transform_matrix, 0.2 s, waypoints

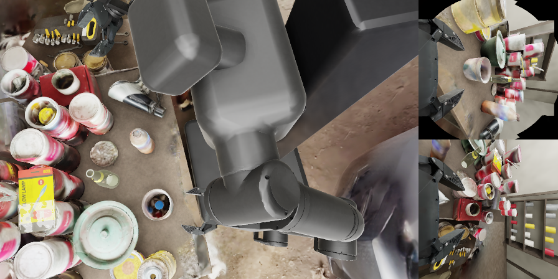R 375 -335 431, 80 20 -57, 27 -96 3, 108. L 172 204 172, 89 -29 -35, -31 -95 0, 108. Camera 75 241 1175, -5 -26 -96, -98 17 0
right matrix: 0.545 0.265 0.795 0.375 0.178 -0.964 0.199 -0.335 0.819 0.033 -0.573 0.431; gripper: 0.108
left matrix: 0.335 -0.308 0.890 0.172 -0.112 -0.951 -0.287 0.204 0.935 -0.003 -0.354 0.172; gripper: 0.108

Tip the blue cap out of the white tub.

left matrix: 0.336 -0.311 0.889 0.172 -0.112 -0.950 -0.290 0.204 0.935 -0.002 -0.354 0.165
